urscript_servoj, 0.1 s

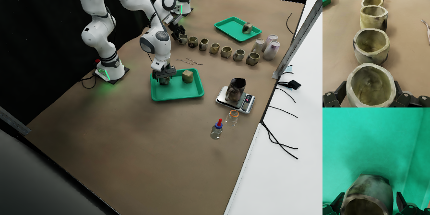R joints 14 6 2 -158 19 159 41, 354 -421 27, -10 9 -99, -70 -71 0, 90. L joints -45 32 -34 -128 88 120 -147, 254 44 35, 71 1 -71, 1 -100 0, 82. Camera 853 -1139 865, -37 48 -79, 84 54 -6
servoj([0.2374, 0.1037, 0.0351, -2.7530, 0.3323, 2.7689, 0.7236]) # right
rq_move(0) # right
servoj([-0.7775, 0.5541, -0.5863, -2.2421, 1.5429, 2.0939, -2.5628]) # left
rq_move(23) # left

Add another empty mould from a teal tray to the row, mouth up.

servoj([0.2376, 0.1096, 0.0367, -2.7498, 0.3341, 2.7713, 0.7235]) # right
rq_move(114) # right
servoj([-0.7782, 0.5557, -0.5859, -2.2408, 1.5432, 2.0932, -2.5632]) # left
rq_move(0) # left
